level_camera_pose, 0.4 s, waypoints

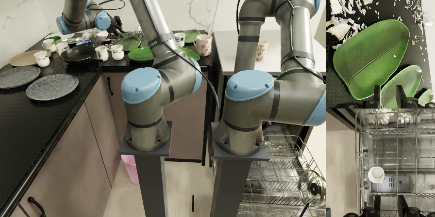R 416 827 866, -6 99 11, 99 7 -10, 26. L -264 441 1325, 37 70 61, 35 -71 61, 24. Camera 1393, -3 60 80, 100 5 0
R604707467494599511599507490026 L434610581537570561535429561024

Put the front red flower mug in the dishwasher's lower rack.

R608674468492599510599509491026 L425610586563566541557425534024
